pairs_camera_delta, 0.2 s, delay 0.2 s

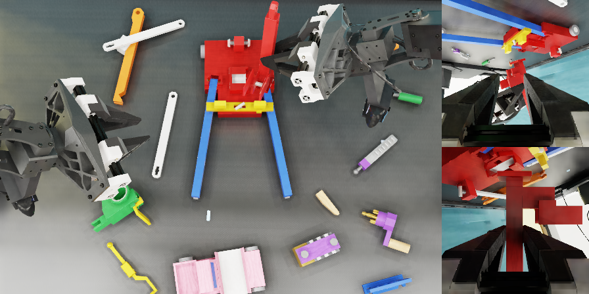R 73 -128 727, -82 4 57, -35 76 -55, 16. L -114 -20 676, 64 -12 76, -46 -85 25, 23. Camera 780, -1 -27 -96

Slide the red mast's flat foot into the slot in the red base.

R: position x=-7 y=+0 z=+7 rotation rx=+12.8 ry=-4.9 rz=-13.0 grip=-16 | L: position x=+0 y=+0 z=+0 rotation rx=+0.0 ry=+0.0 rz=+0.1 grip=+1
